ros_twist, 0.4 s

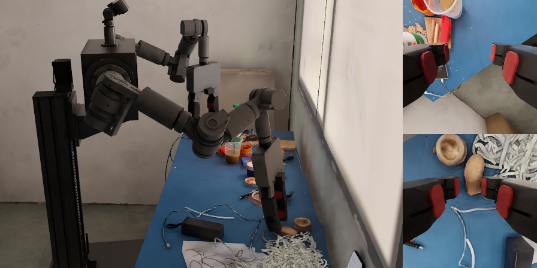R 547 -377 30, 17 -11 -98, -55 -84 0, 62. L 385 286 170, 0 0 -100, -81 -59 0, 106. Camera 76 -1767 884, 13 93 -34, 99 -14 0

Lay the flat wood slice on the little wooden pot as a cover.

right_twist: {linear: {x: -0.002, y: 0.000, z: -0.010}, angular: {x: 0.00, y: 0.00, z: 0.00}}
right_gripper: {position: 0.063}
left_twist: {linear: {x: 0.000, y: 0.000, z: 0.000}, angular: {x: 0.00, y: 0.00, z: 0.00}}
left_gripper: {position: 0.106}
